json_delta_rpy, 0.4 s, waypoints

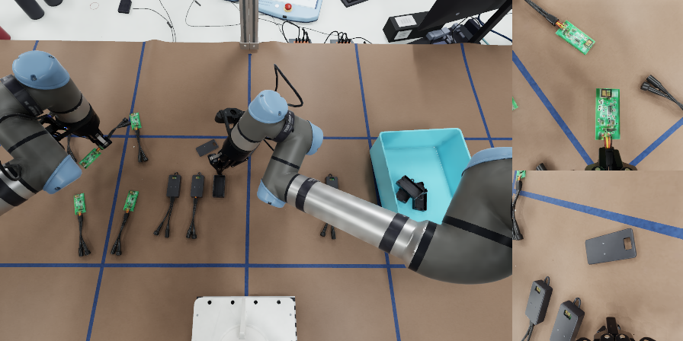R 479 80 21, -18 46 -87, 30 -81 -50, 1. L 542 422 72, -2 14 -99, 62 78 10, 12. Camera 193 -21 796, 34 -1 -94, -1 -100 1

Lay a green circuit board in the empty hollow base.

{"right": {"position": {"x": 1.5, "y": 0.4, "z": -7.0}, "rotation": {"roll": 0.4, "pitch": -0.1, "yaw": 0.2}, "grip": 0.00}, "left": {"position": {"x": -67.9, "y": -120.1, "z": 9.6}, "rotation": {"roll": -4.4, "pitch": -0.3, "yaw": -48.7}, "grip": 0.00}}
